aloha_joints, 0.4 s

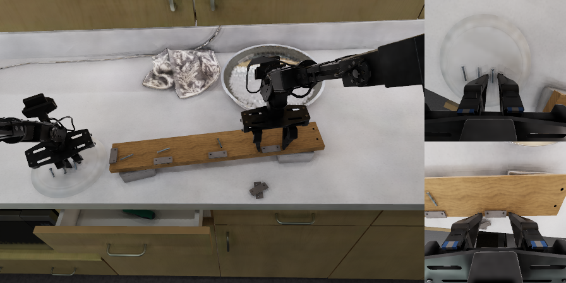R joints 14 45 -2 1 48 13, 456 -186 74, -1 1 -100, -3 -100 -1, 56. L joints 2 49 0 17 21 -31, 522 328 26, 33 11 -94, 31 -95 0, 18. Camera -6 -18 715, 61 -3 -79, -13 -99 -6
[0.038, 0.863, 0.007, 0.293, 0.363, -0.544, 0.27, 0.239, 0.780, -0.037, 0.018, 0.839, 0.227, 0.86]

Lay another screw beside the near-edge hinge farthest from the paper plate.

[0.039, 0.866, -0.001, 0.298, 0.368, -0.550, 0.09, 0.239, 0.780, -0.037, 0.018, 0.841, 0.227, 0.89]
